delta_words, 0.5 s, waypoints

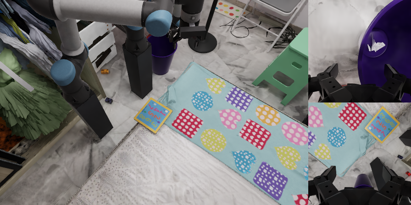R 135 665 633, 0 100 0, -100 0 -6, 85. L 139 1248 1322, -11 99 -13, -65 -17 -74, 85. Camera 1578, 0 89 46, 100 1 0

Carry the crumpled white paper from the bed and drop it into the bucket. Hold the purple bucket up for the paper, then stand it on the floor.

R right 0 open 1 L right 7 up 78 away 10 tipaway 0 open 1
